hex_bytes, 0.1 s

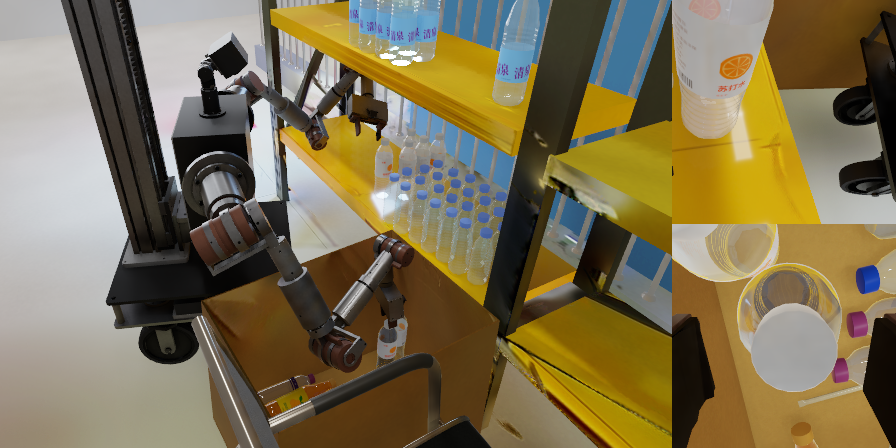R 160 1082 1081, 13 99 3, 30 -1 -95, 49. L 117 740 1654, 0 52 -86, -93 -32 -19, 72. Camera 1332, 0 56 83, 100 0 0

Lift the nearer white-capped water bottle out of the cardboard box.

7FD80481980080080055081C81680D7D9811823002
